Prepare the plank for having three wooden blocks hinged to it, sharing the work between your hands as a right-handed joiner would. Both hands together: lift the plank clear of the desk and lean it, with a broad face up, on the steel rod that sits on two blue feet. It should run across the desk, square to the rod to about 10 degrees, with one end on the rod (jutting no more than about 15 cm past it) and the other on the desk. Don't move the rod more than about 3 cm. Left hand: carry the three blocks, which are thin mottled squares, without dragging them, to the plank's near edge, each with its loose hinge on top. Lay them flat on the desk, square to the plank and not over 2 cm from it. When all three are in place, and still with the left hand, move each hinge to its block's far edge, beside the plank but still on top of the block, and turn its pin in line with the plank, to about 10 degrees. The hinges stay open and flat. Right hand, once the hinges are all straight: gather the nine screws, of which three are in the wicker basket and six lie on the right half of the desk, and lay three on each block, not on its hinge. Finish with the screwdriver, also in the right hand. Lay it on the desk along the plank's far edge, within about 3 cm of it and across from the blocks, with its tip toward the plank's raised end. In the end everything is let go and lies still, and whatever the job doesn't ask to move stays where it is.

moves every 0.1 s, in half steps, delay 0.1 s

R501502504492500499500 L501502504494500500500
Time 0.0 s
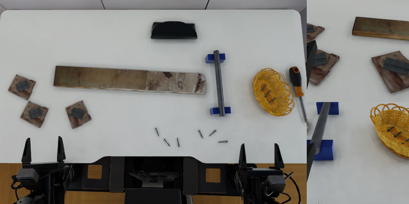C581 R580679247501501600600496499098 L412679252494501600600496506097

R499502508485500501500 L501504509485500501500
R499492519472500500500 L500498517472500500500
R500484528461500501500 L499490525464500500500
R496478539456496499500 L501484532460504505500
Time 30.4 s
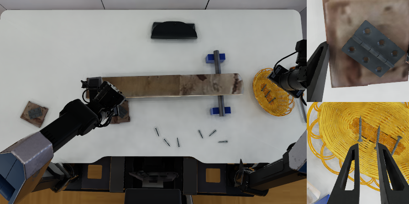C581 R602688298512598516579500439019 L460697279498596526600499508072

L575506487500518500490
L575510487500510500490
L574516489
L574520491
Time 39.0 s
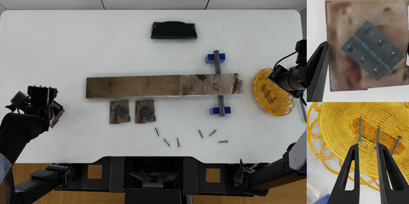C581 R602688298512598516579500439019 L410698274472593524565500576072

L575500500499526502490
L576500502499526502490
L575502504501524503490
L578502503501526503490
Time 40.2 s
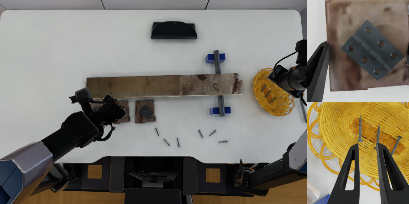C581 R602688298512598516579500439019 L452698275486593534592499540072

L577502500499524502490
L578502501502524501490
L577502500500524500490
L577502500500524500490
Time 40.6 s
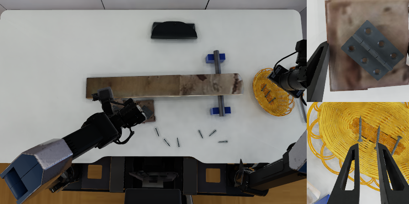C581 R602688298512598516579500439019 L467698275491593537597499525072

L577502500500524500490
L578504501499524502490
L578504501499522502490
L578504501500522500490
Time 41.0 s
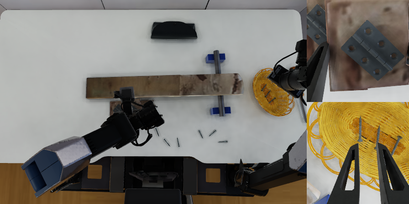C581 R602688298512598516579500439019 L483699275497593537600500508072

L577504500500514500490
L577502500
L578506501
L578508501
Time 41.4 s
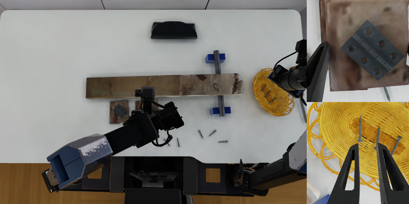C581 R602688298512598516579500439019 L498699275499593537600500502072

L549508501
L540514500
L538518501
L544518501
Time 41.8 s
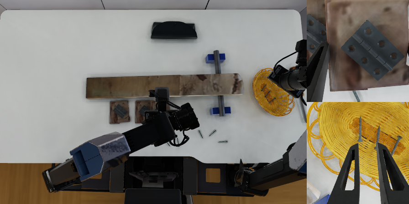C581 R602688298512598516579500439019 L507701276500593537600499501072

L525516501
L516516502
L512518502
L513518500
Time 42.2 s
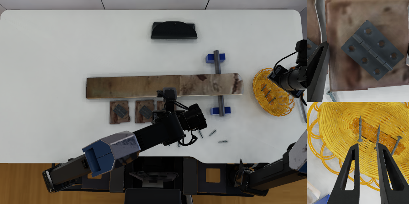C581 R602688298512598516579500439019 L511705276499593537600500501072

L511518500
L511516500
L510514502
L510514502
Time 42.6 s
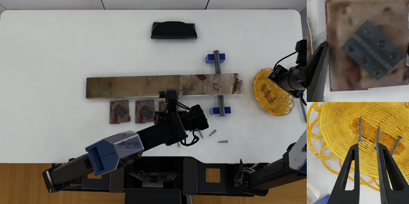C581 R602688298512598516579500439019 L513708275499593537600501501072

L510514502
L506508500
L503506499
L503506499
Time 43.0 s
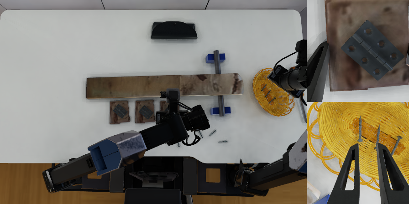C581 R602688298512598516579500439019 L514709276500593537600500501072

L503504499
L501504498
L501504498
L500504500
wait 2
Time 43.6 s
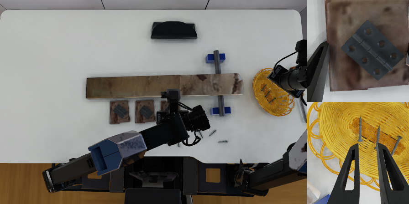C581 R602688298512598516579500439019 L514709276499593538600500501072

L500502500500500500514
L500502500500500500514
L500500500500500500510
L498498499
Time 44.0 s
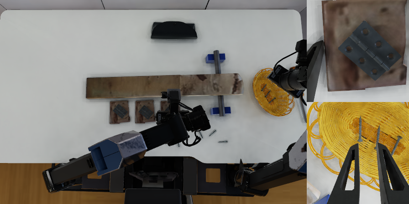C581 R602688298512598516579500439019 L515709276500592538600499501085

L498476499499506502500
L502456501500512500500
L506458502501524496495
L506472502501534496495
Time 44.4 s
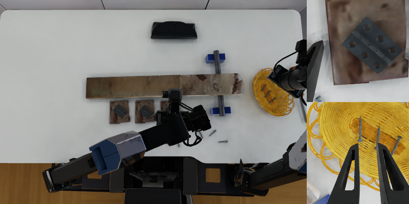C581 R602688298512598516579500439019 L515706275501593537600502491083

L501478503501536496493
L501482504501536496495
L498480506501536496494
L498480506501536496500
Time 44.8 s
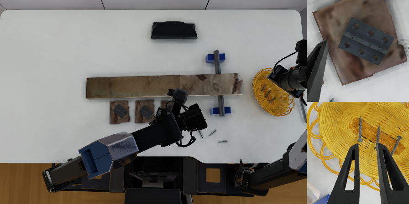C581 R602688298512598516579500439019 L515704275512593534593502463075

L500480506501536496493
L501482504501536496495
L501482504501536496493
L500480506501536496500
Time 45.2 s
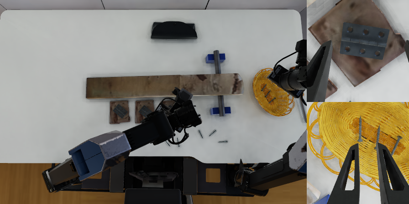C581 R602688298512598516579500439019 L516703274521594528579501439067

L499482508503520497500
L497484508
L501488504
L501488504
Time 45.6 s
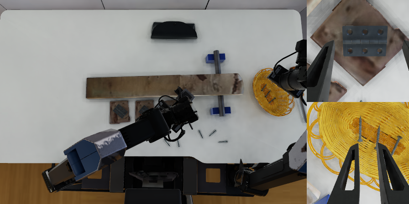C581 R602688298512598516579500439019 L516702275524594526573501432064

L501488503
L501490504
L501492503
L501494503
L499496502
hold
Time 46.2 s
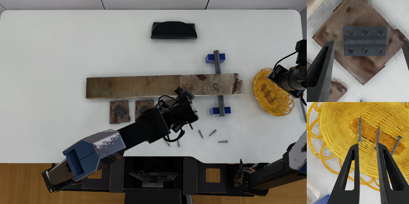C581 R602688298512598516579500439019 L516701275524593527573500432064

hold
hold
hold
L496516499
L494532498
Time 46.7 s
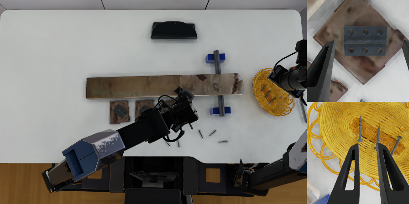C581 R602688298512598516579500439019 L516701275526593528573500432064

L491538497
L492536497
L496520499
L496516499
